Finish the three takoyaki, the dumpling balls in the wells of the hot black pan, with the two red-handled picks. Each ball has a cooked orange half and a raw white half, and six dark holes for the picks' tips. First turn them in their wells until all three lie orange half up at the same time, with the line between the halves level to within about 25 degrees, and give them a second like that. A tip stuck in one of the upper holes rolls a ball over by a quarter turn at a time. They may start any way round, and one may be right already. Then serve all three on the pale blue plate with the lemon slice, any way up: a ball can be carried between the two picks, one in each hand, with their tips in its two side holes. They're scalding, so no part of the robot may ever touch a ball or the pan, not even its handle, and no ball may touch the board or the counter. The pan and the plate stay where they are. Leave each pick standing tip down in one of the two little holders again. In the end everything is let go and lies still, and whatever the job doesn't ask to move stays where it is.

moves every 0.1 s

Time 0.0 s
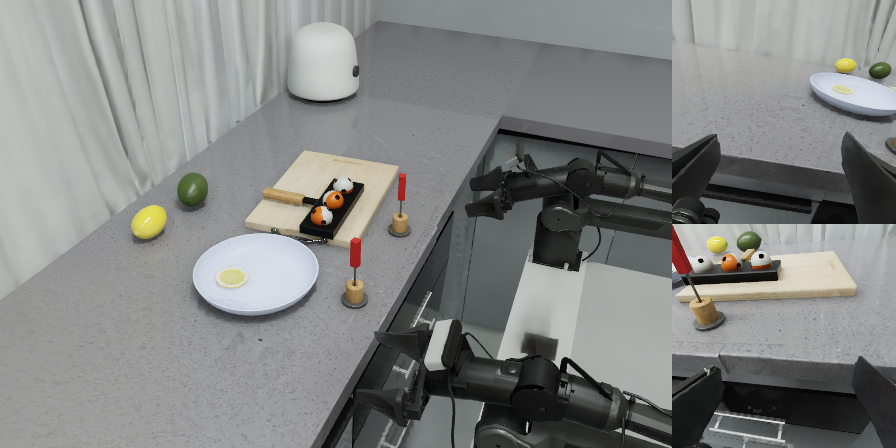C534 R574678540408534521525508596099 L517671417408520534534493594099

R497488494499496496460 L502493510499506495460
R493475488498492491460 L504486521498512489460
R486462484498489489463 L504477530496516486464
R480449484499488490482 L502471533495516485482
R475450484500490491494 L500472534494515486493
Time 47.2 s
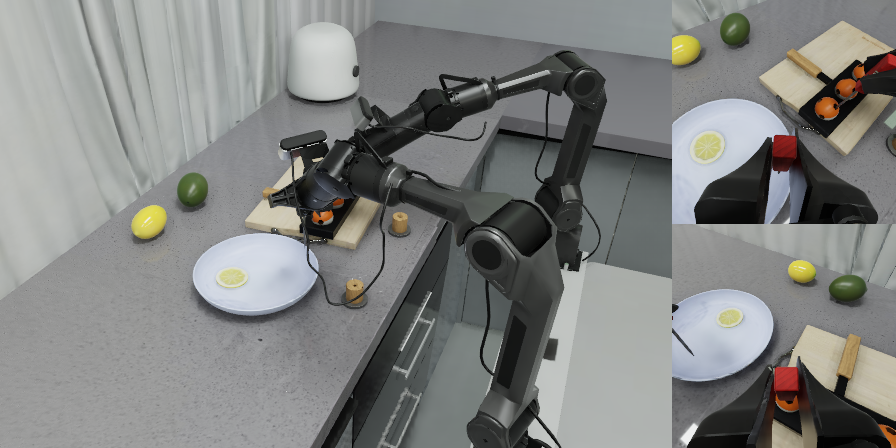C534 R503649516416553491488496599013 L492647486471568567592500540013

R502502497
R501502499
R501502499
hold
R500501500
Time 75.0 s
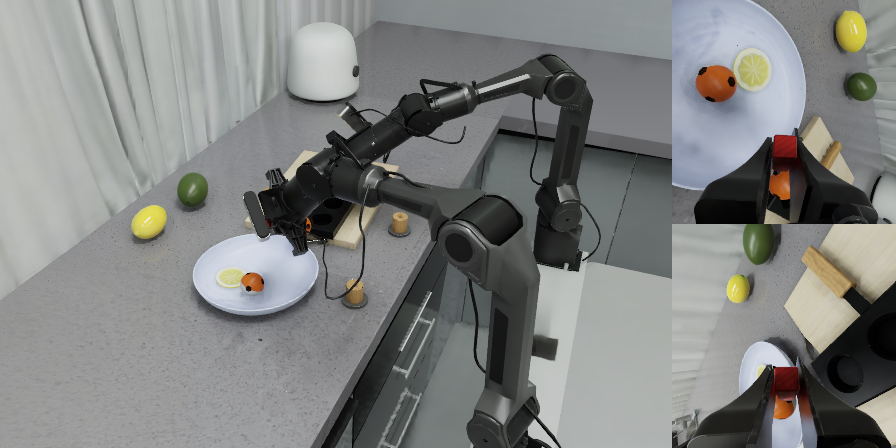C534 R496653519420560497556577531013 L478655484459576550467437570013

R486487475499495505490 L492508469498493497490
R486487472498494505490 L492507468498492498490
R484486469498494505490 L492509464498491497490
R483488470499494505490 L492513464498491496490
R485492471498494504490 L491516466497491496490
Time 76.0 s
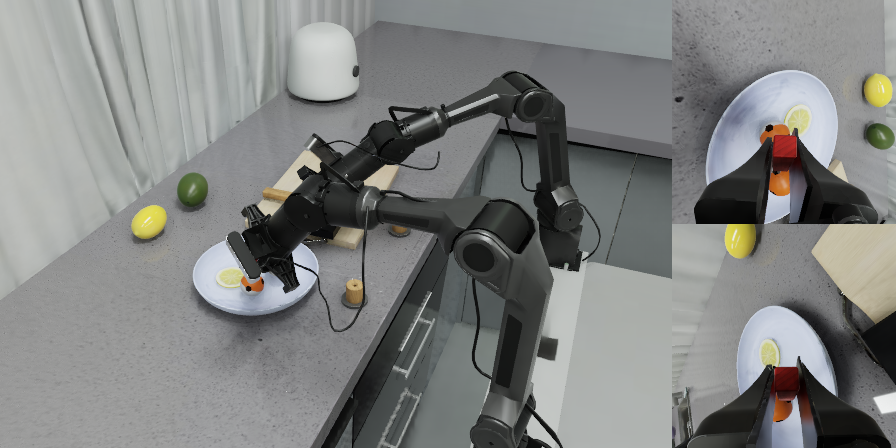C534 R484663501423562487554575537013 L471661463456581539451442565013

R498496496499499502490 L497529496496499493490
R499490497499499503490 L499523496497499494490
R500487497499499504490 L500519496497499495490
R500484499499500504490 L500516496498499496490
R501482500498500504490 L500515495498499496490
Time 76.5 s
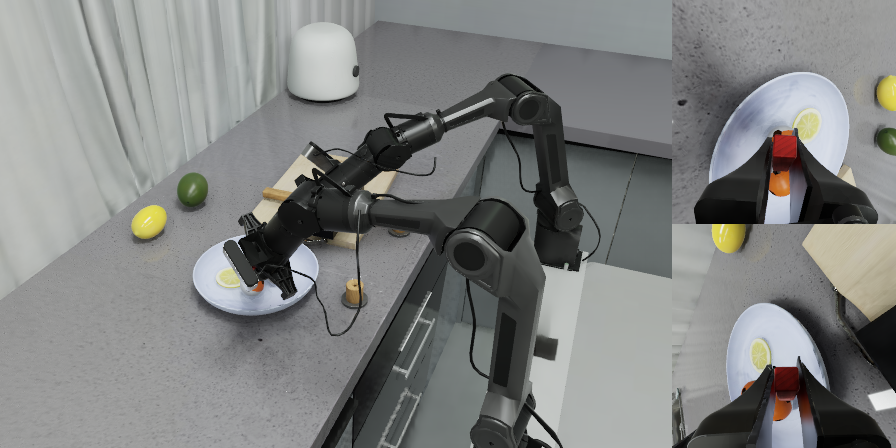C534 R484666500424564487556574538013 L471665463458583537449444566013

R501482502498500504490 L500514493498498496490
R502482504499500504490 L500514491498498496490
R504482506499501504490 L500513488498497497490
R505481509499501504490 L500512487498497497490
R506481512499502504490 L500510485498496497490
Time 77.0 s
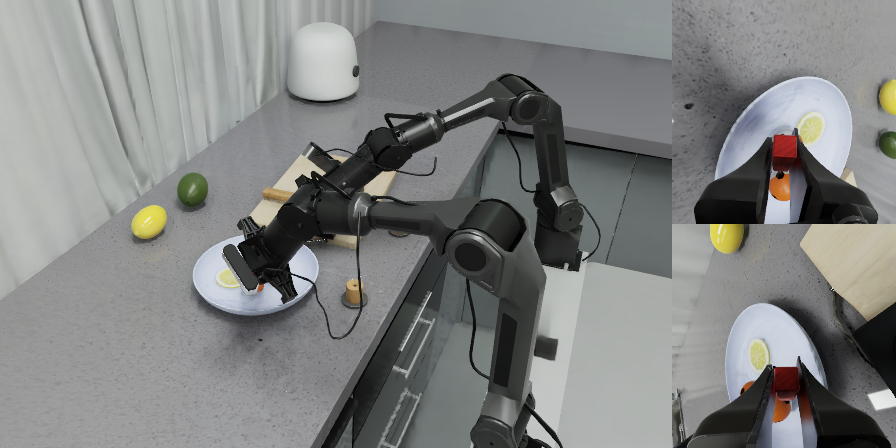C534 R484666501424564488556574538013 L471665462458583537448445565013

R507479514499502504490 L499508485498496497490
R507477514499502505490 L500504484499496498490
R507475514499502505490 L501501483499496499490
R507472513499502506490 L503496484499496500490
R507470512499502506490 L503492485500497501490
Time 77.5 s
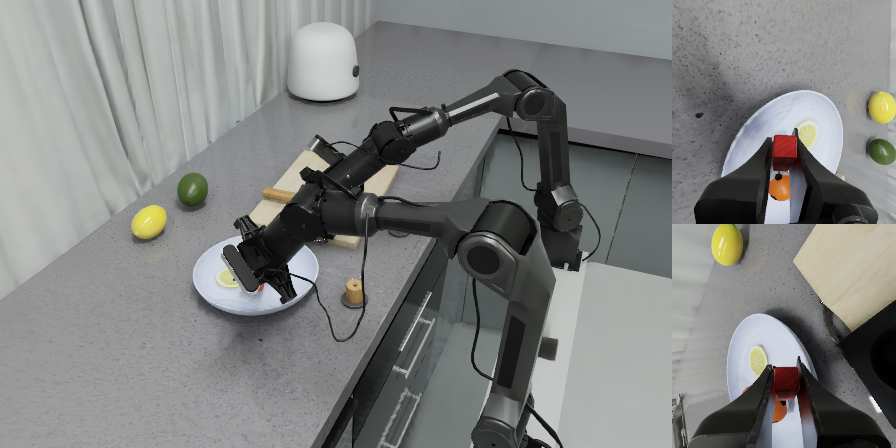C534 R486664505424564489557574536013 L470662458454581536447442562013

R507467510498501507490 L503489486500497502490
R507466509498501507490 L504488488500498503490
R506472507499501506490 L504496491
R505478505499501505490 L502505492
R504483504499501504490 L500512494498499497490
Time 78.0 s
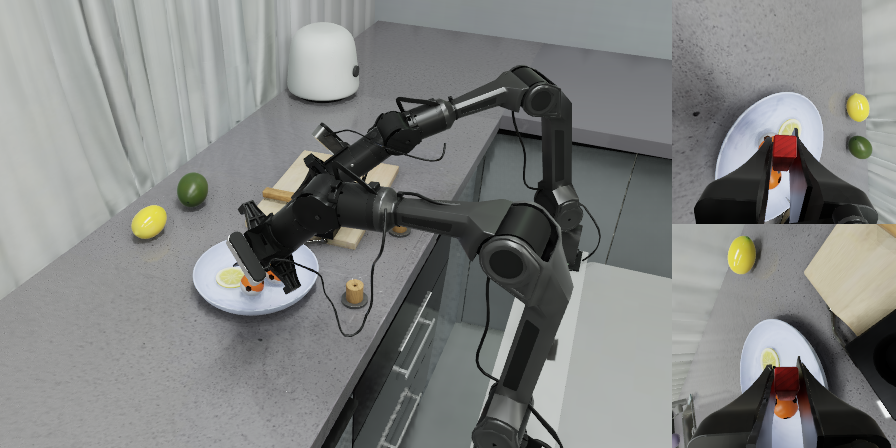C534 R487659506421561490554576535013 L471653455448576538450437559013

R504484504499500504490 L500514494498499496490
R504484503499500504490 L500514495498499496490
R504483503499500504490 L500513496498499496490
R502485503499500504490 L500512497498499497490
R501490502 L500510498498499497490
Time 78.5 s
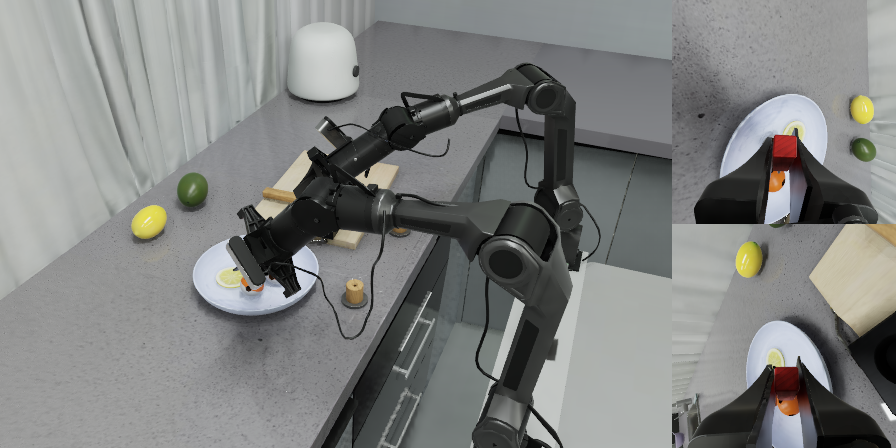C534 R488655507420558490552578535013 L471655454449577537449438559013

R500496501 L500508498
L500504498
hold
hold
hold
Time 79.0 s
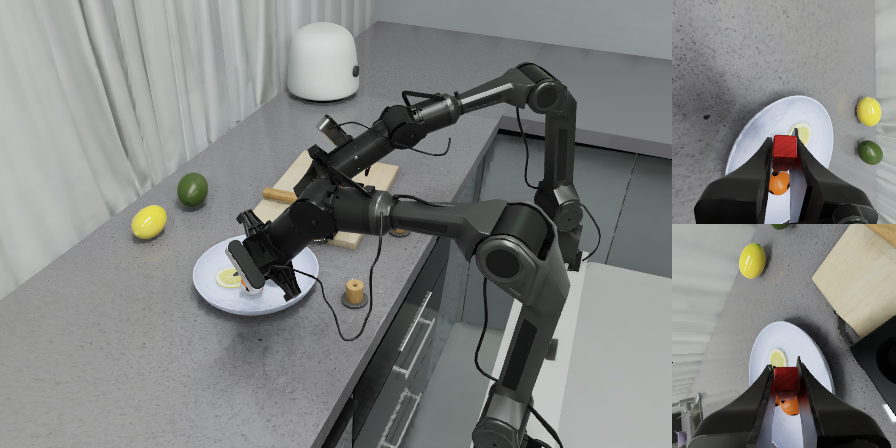C534 R488654507419558490552578535013 L471656454450579536448439560013

hold
hold
R504497507500501500490 L502494507501502502490
R507494513501502500490 L505488514502504503490
R511491524501503499490 L510483527502506505490
R514489531502503499490 L513479536503507506490
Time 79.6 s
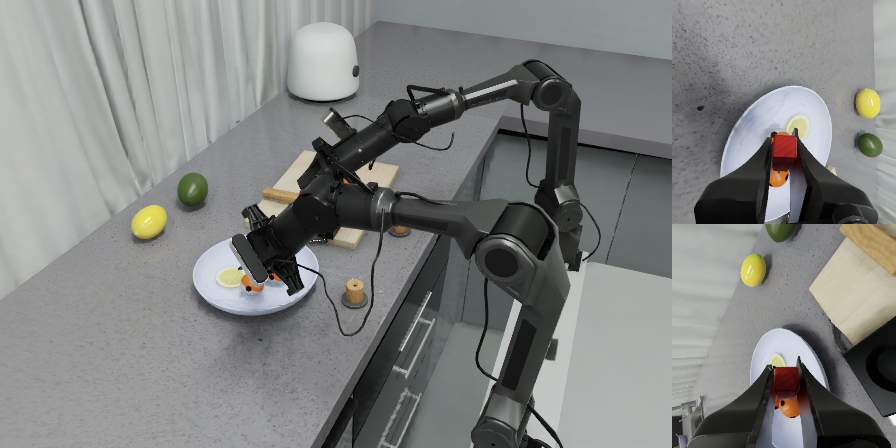C534 R490652512418557492552579534013 L473655458451578538450439562013

R514492530502502498490 L512479534503506506490
R515496531503502497490 L512483535503506505490
R515500532503502495490 L512486539503506505490
R516502533502502495490 L512489541502506504490
R516503534502502495490 L513491543503506504490
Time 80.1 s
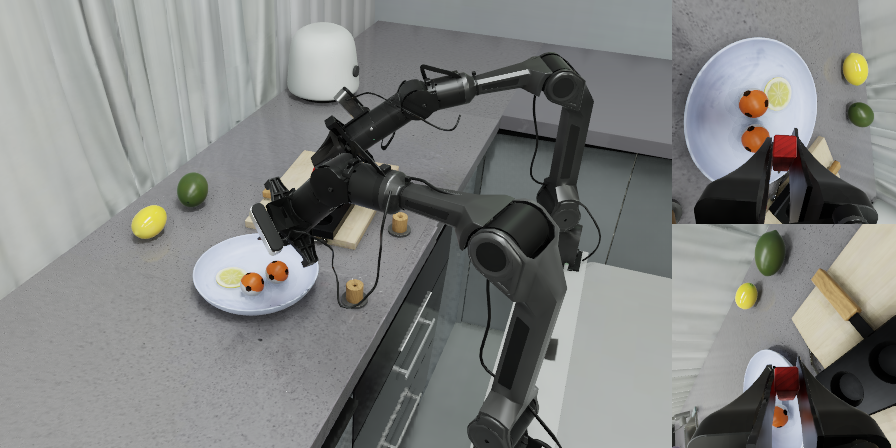C534 R496648526419559496554576535013 L479652473452576543458437565013

R516504535501502495490 L513491544503506505490
R515505533501502495490 L513490543503506505490
R516506533501501495490 L512488544504506505490
R516507534500501495490 L513487544504506505490
R516507533500501495490 L513487542505506506490
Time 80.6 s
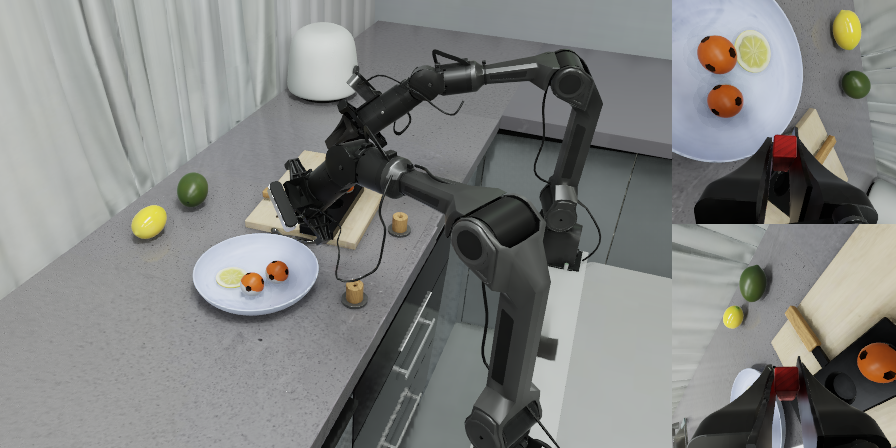C534 R503647542421562501558574535013 L486653489454575548464435567013

R516508532498502495490 L514487542505505506490
R517508533498502496490 L515486543506505506490
R516509531498501496490 L515485542506505506490
R516509531497501497490 L515484542506505506490
R517509531496501497490 L516483543507505506490
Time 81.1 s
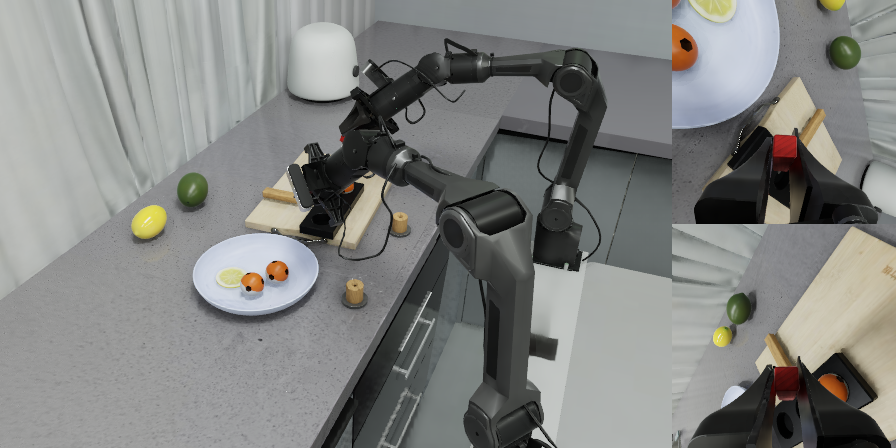C534 R510647558422563505560572534013 L493653505455572552469432567013

R516509529496501497490 L516483541507504506490
R516510527496501498490 L516483539507504506490
R515511524495501498490 L514483536507504506490
R512511517494500498490 L511483530507503506490
R507516509493499497490 L508486524506503505490
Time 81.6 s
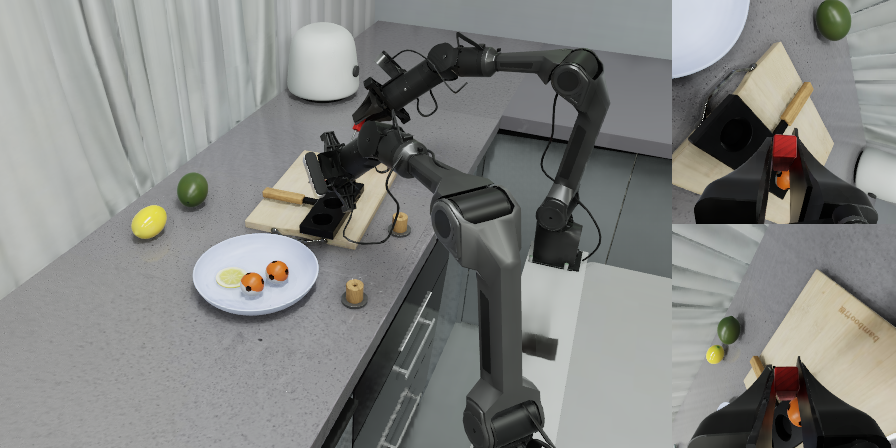C534 R516648571422562509561572532013 L499654519455569556472429565013

R504520503492498496490 L506489520505503504490
R501522500492498496490 L505489517504503504490
R500521497492498496490 L504486512504502504490
R497522494491498495490 L503485509504502505490
R496522492491498495490 L502485507504502504490
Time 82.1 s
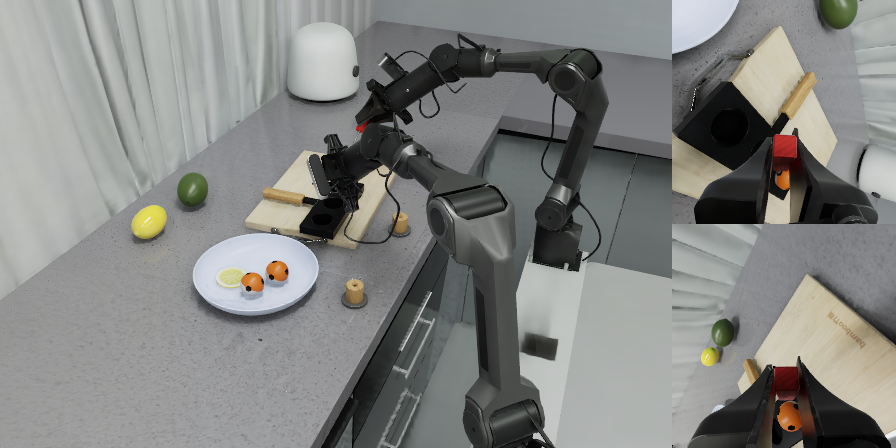C534 R518650574423563508562572532013 L500658523455570556473430565013

R496523491490498495490 L501485507503502504490
R496523490490497495490 L501486507503502504490
R496523489490497495490 L502486507503502504490
R496523488491497495490 L502487506503502504490
R497520488491497496490 L502484505503502504490
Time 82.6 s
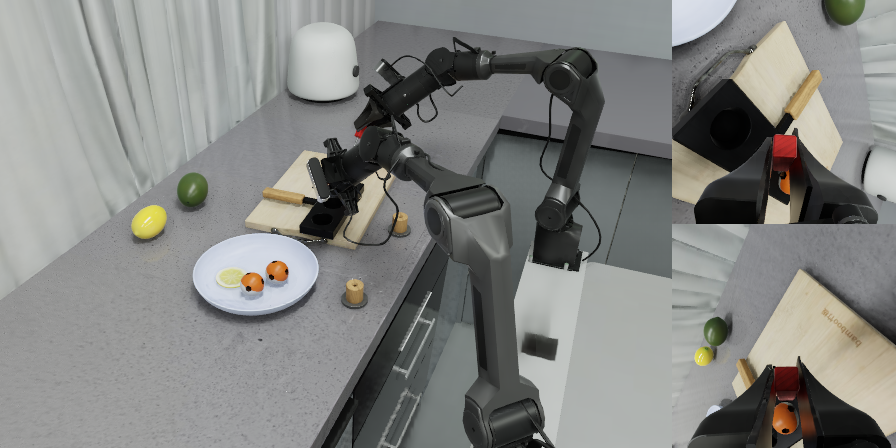C534 R517653574424565507563571531013 L500661524456571555472431566013

R497517489492497496490 L502481504504502504490
R497514489492497497490 L502479503504502505490
R497514489492498497490 L502478503504502505490
R497513489492498497490 L502478503504502504490
R497513489492498497490 L502478503504502504490
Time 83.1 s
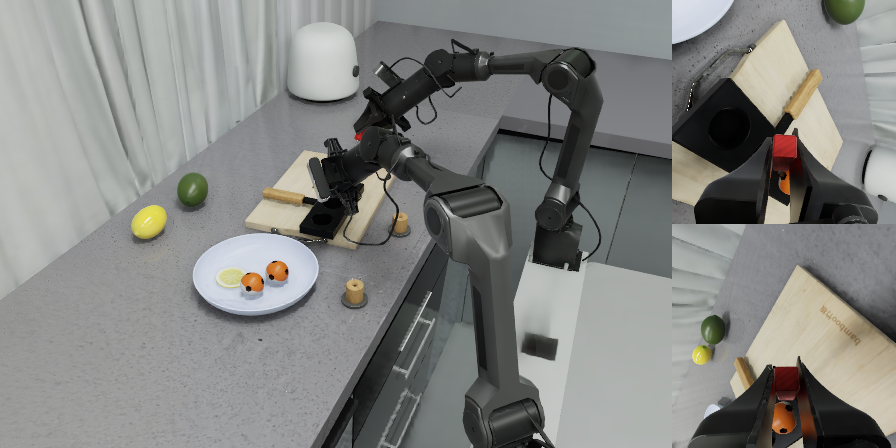C534 R517655574425566505564571530013 L500661525456571555473431567013

R498511490493498497490 L501481502504502504490
R498507493495499498490 L501485501503502503490
R499503496497499499490 L500490500
R499500498 L500496500
hold
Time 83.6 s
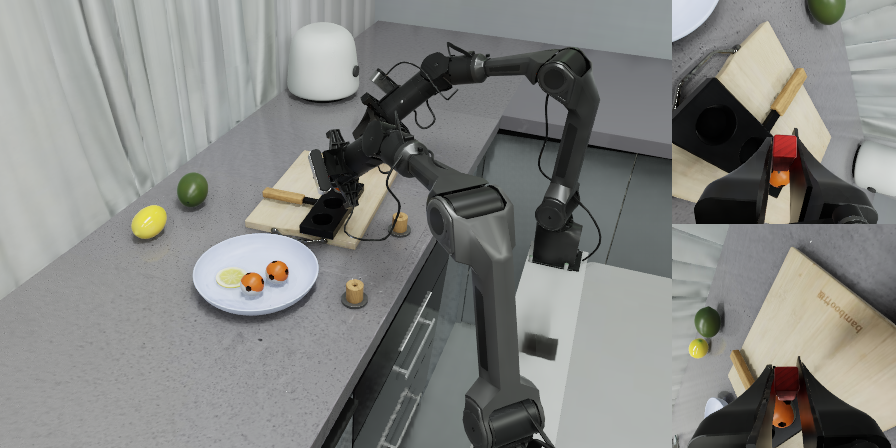C534 R517658571427568500565571527013 L500656525455567558476428565013

hold
hold
R499500500 L500505501
R499502500 L500508502499500499490
R499503500500500499490 L500511502
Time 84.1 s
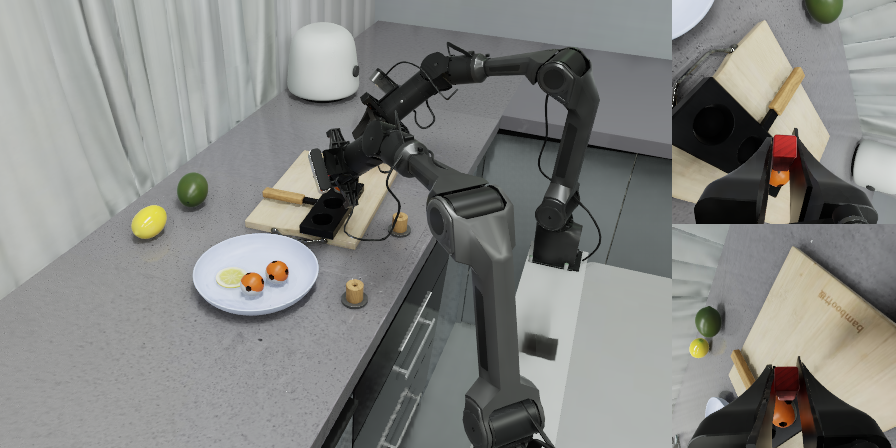C534 R516658571427568500565571527013 L500656526455567559477427564013

R499503500 L500512501
R499504500 L500515502497499498490
R499504499500499499490 L501517503497500498490
R499504499 L501516503497500498490
R499504499 L501513502497500499490
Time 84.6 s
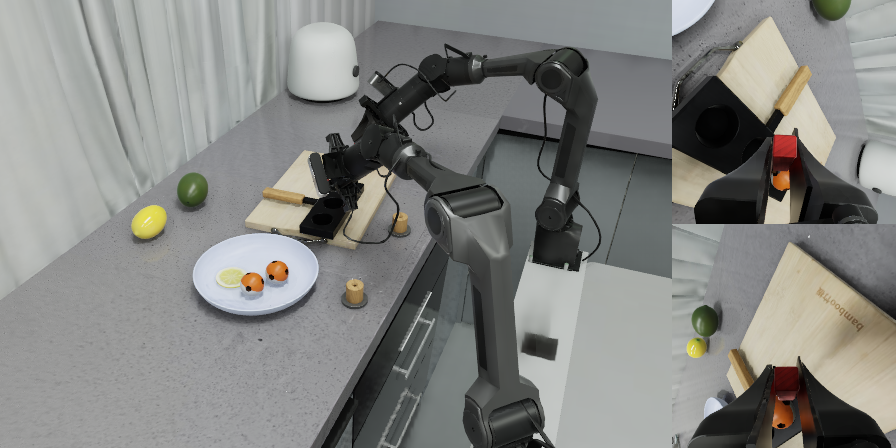C534 R516659571427569499566570526013 L500659527455568558476428566013

R499503499 L501510502
R499502499 L501508502
L500507501
L500506500
L500506500
L500506500
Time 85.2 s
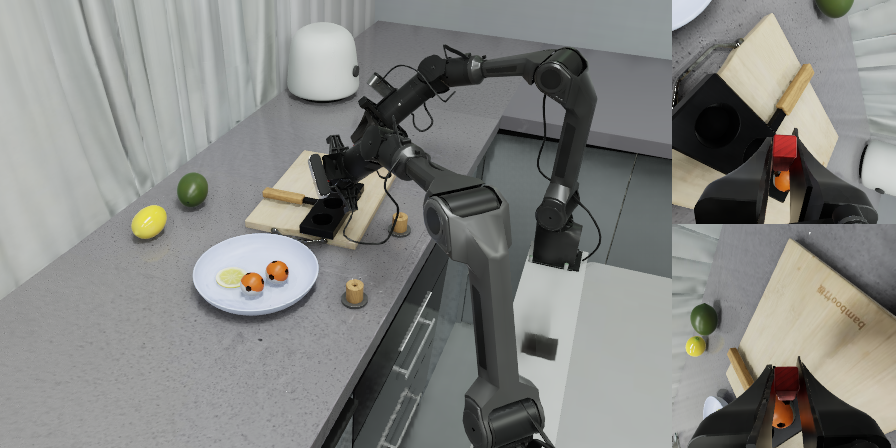C534 R516660570428569498566570527013 L500660527456569558476429566013

L500505500
L500503499
L500502499
hold
hold
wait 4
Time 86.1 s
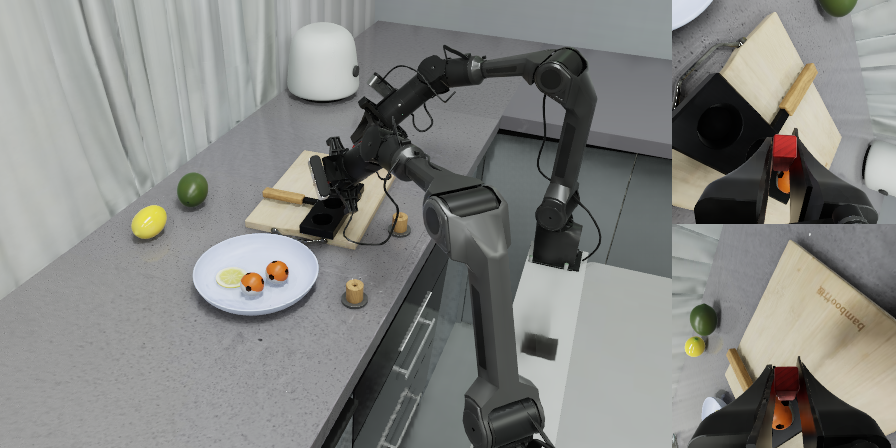C534 R515660570427569499566570527013 L500661527456569557476430567013

R499500498 L501501502
R499500495499499500490 L501501505
R498500495 L501501506
R499500495499498500490 L500500506
R499501495 L500500504
R499501496 L500499503501500500490
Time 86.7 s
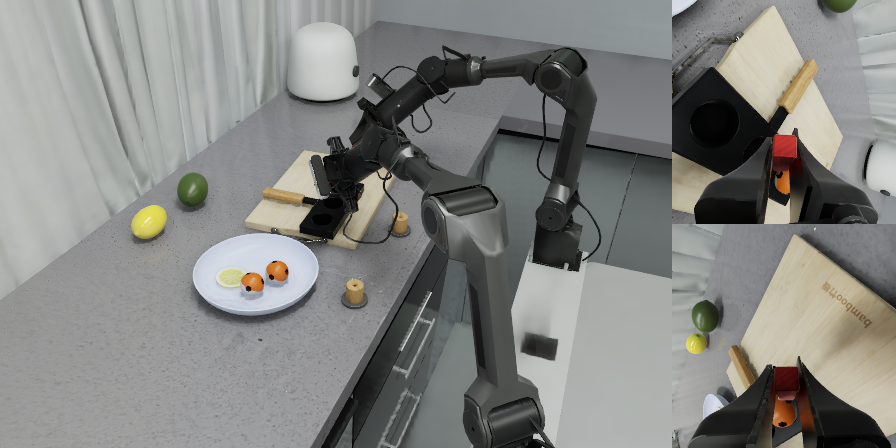C534 R515660569427568497565571528013 L501662529456570557476430567013

R500501497 L500499502
R500501498 L500498502
L500498502
L500498501
L500497501
L500498501
L500498501
L500498501
L500498501
L500498501
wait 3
R499501498 L501499503
R499502497500499499490 L501498504501501500490
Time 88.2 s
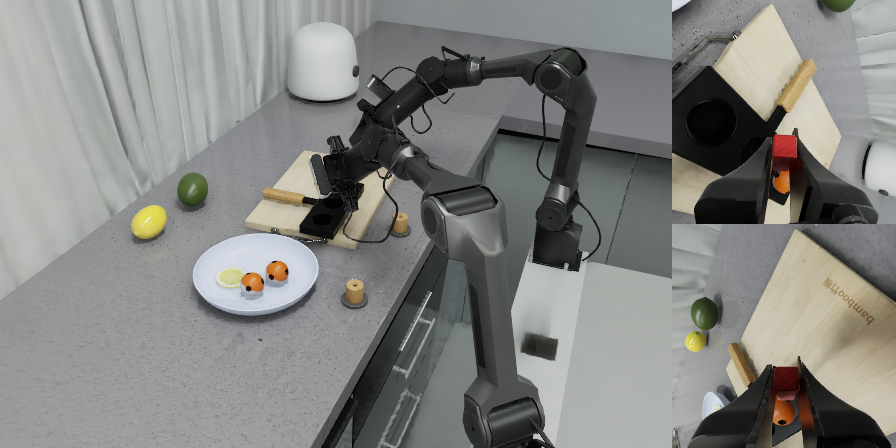C534 R515660568427569496565570528013 L501662530456569557476429567013

R499501497 L500498504
R500499499 L500499502
R500493499501500501490 L500495500502500500490
R501487499502500503490 L501492499
R499481497503499505490 L499488496503500500490
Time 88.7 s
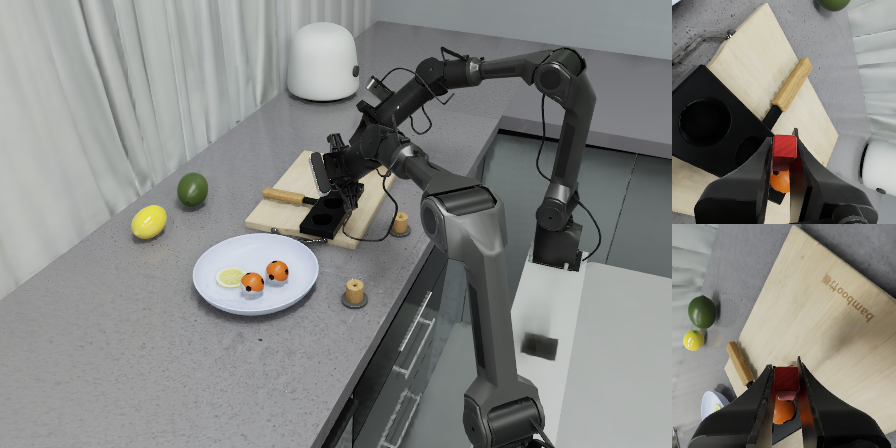C534 R515660567428569496566570528013 L501661530455568558477429566013

R498475494504498506490 L497483493503499501490
R493475489504497506490 L494484487503498501490
R489476485504495506490 L491489483502497500490
R484481479503493505490 L487495478500496500490
R480484476502492505490 L484499474499495499490
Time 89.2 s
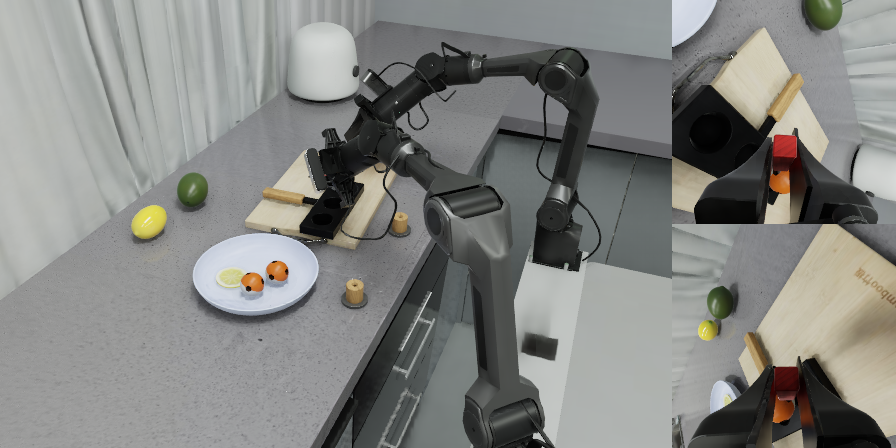C534 R512655563425566494561572533013 L498656526453567558476427564013

R475487471502491504490 L482502469498494499490
R471490468502490503490 L480503466498493499490
R478492477501493503490 L485502475499495499490
R478491477501493503490 L486502475499495499490
R476491474501492504490 L485502472499495499490
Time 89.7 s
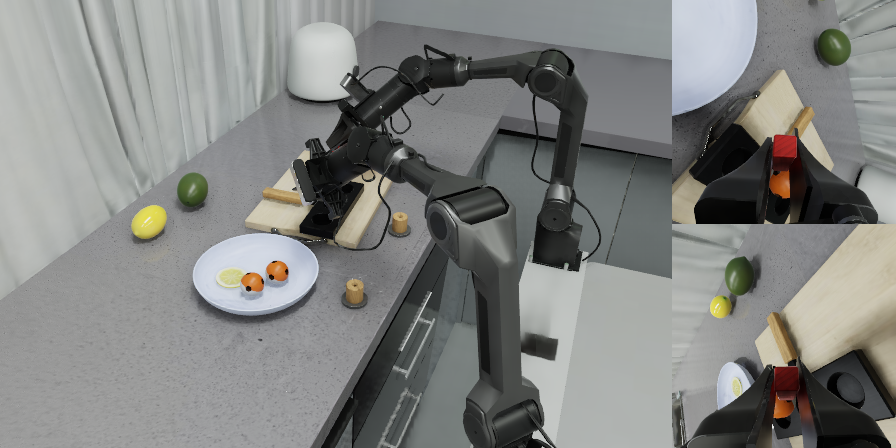C534 R503653552425564485554573542013 L491656514449568552470429564013

R479490479501494504490 L488503476499495499490
R478490475501493504490 L486504474498494499490
R475488472501492505490 L485504471498494498490
R479488477501494505490 L487505475498495498490
R479487474501493505490 L487505472498494498490
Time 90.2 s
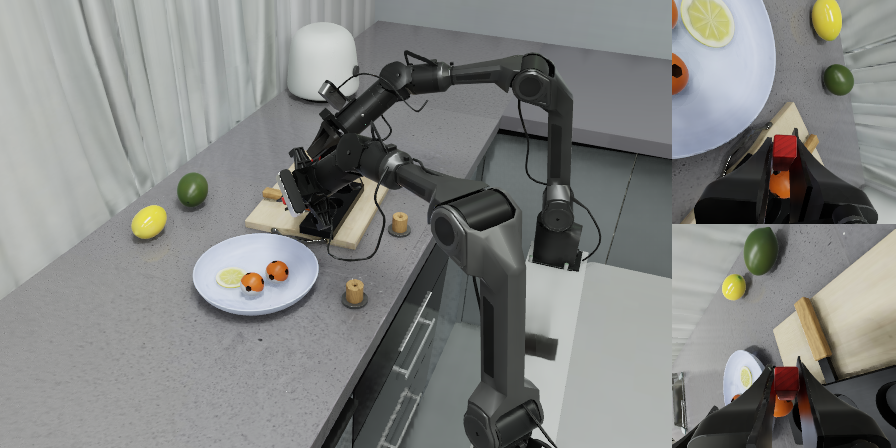C534 R493653541426562476547574548013 L484655503445569547464430562013

R476485471501493506490 L486507470498493498490
R480485476501494506490 L489508474498494498490
R480484474501494506490 L488508472498494498490
R477482471501493507490 L486508470498493498490
R481481476501495507490 L488507475499494498490
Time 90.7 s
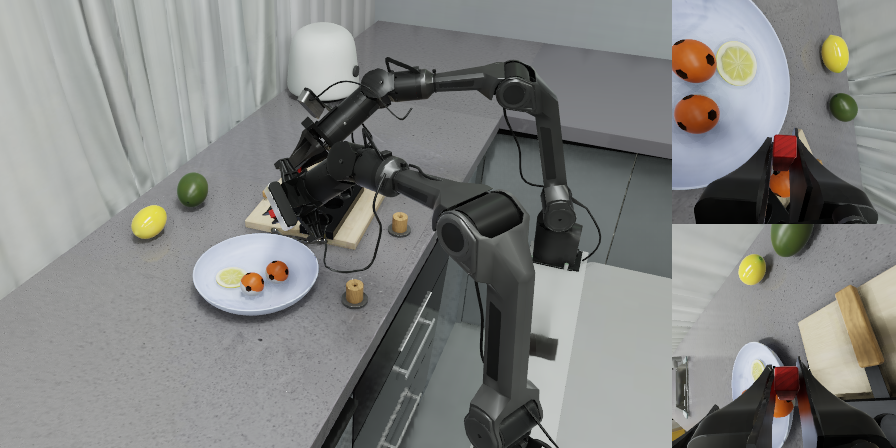C534 R483653530426560469539575553013 L478655492442570541459431559013

R481481474501494508490 L487508473499493498490
R479479471501494508490 L486508470498493498490
R483479477501495508490 L488508476499494498490
R483479476500495508490 L488509475498494498490
R482479474500495508490 L488510474498493497490
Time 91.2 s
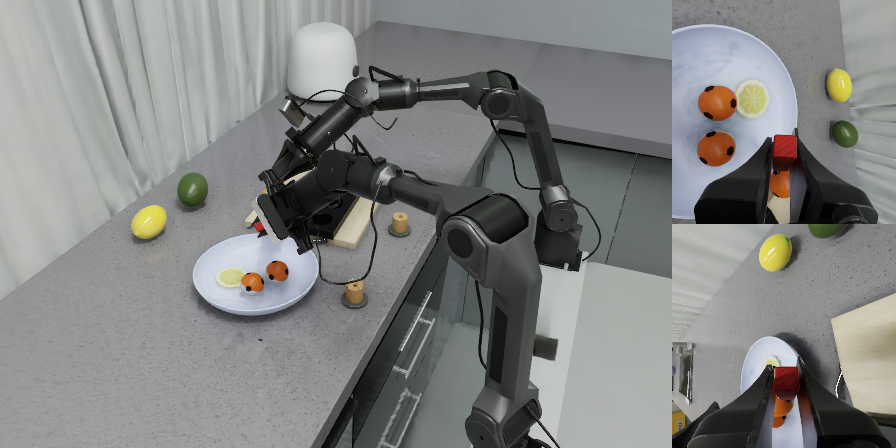C534 R475653520427557463532577556013 L472654481438571535453431556013

R481482475500495508490 L487513474498493497490
R483485476500496507490 L488517476497493496490
R486491481500497505490 L491524482496495495490
R488495485500498504490 L493528486496496494490
R492497490500499503490 L495532491495497494490
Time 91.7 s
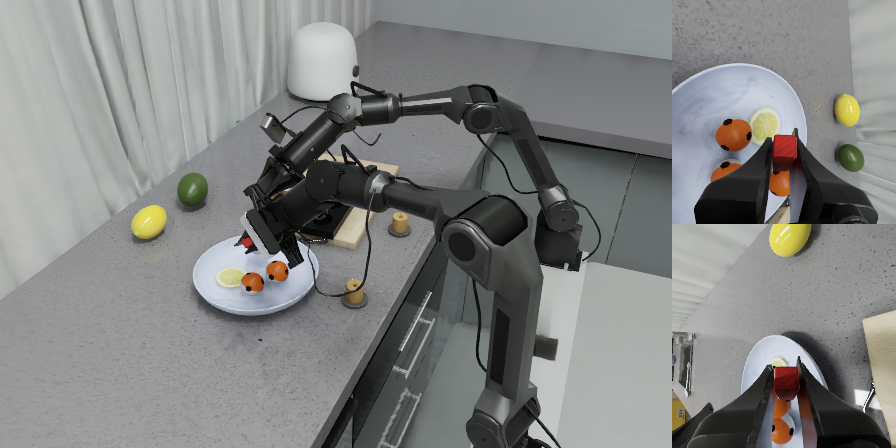C534 R469659512429557459528577558013 L468658474438573529448434554013

R494499494500500502490 L496534495495498493490
R496493497 L497530498496499494490
R497487499500501504490 L498525499496499495490
R498480500500501505490 L499521499497499496490
R498477500500501506490 L500519499498499496490
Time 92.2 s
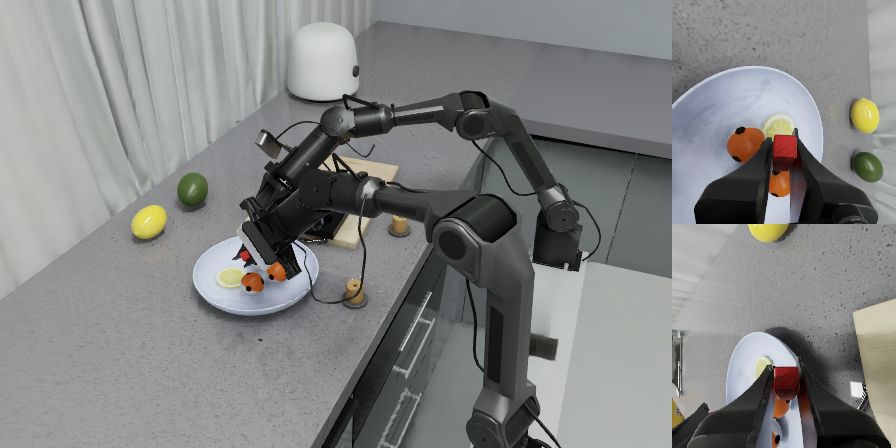C534 R468666511432560458531575558013 L467663473440576526445437556013

R498474501500501506490 L500516498498499496490
R498474502500501506490 L500515497498500497490
R499474504500502506490 L501514495498499497490
R500474506500502506490 L501514493498498496490
R500473508500502506490 L502514490498498496490
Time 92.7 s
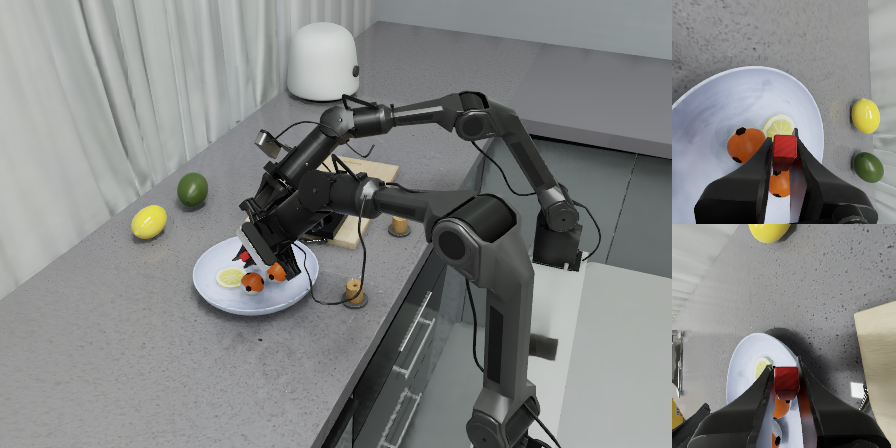C534 R467666511432560458531576558013 L467664473440576526445438555013

R501472510500503506490 L502512487498498497490
R501472513500504506490 L502511485498497497490
R502471516500504506490 L502510485498497497490
R502468517500504507490 L502506484498497497490
R502464518500504507490 L503503483499497498490
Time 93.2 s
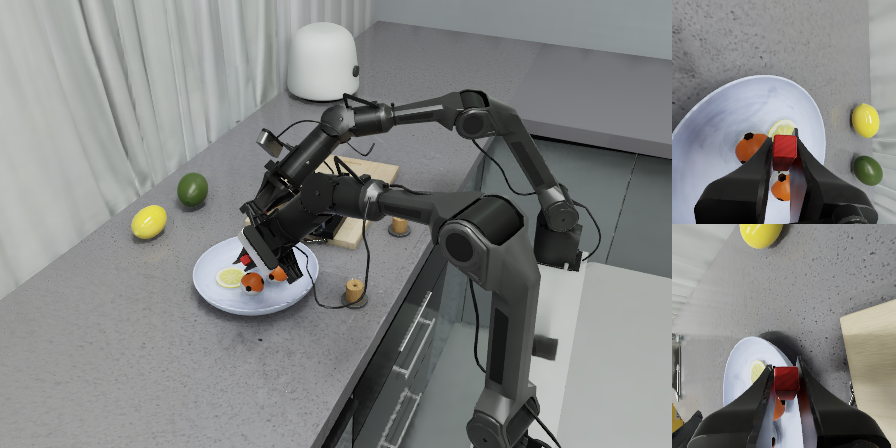C534 R468666514431560460533575557013 L467663469439575525444437554013

R502459516501504509490 L504497483500497499490
R503456514501504509490 L504495484500497500490
R504453512501503510490 L504492487501497500490
R504452511501503510490 L504491488501498500490
R504459509501503509490 L503498490
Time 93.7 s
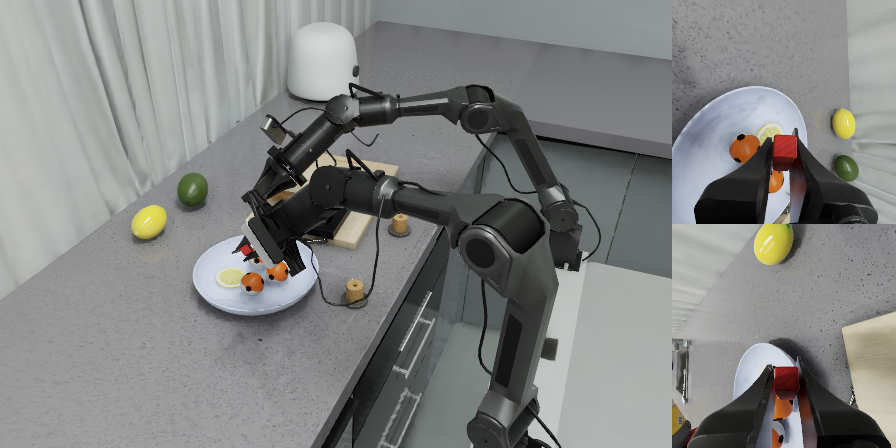C534 R468660517428558461531577556013 L468654466435570528447431550013

R503465508501502508490 L502507492499498498490
R502470507501502507490 L501513494498498496490
R502472507501502507490 L500516495497498496490
R502471506501502507490 L500515495497499496490
R502471506501502507490 L500515495497499496490
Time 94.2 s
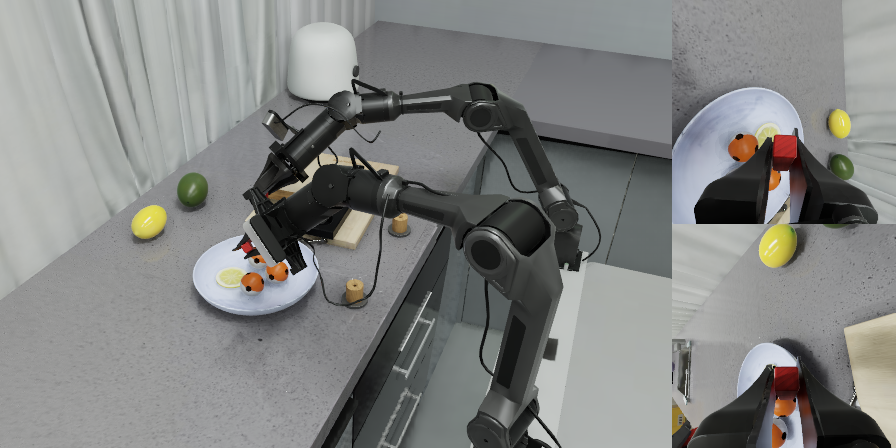C534 R469659517428557461530577556013 L469653465434570528447431549013

R500474506500502506490 L500514496497499496490
R499484504500502504490 L500512498498499497490
R499493502 L500508499
R499496501 L500504499
R499498500
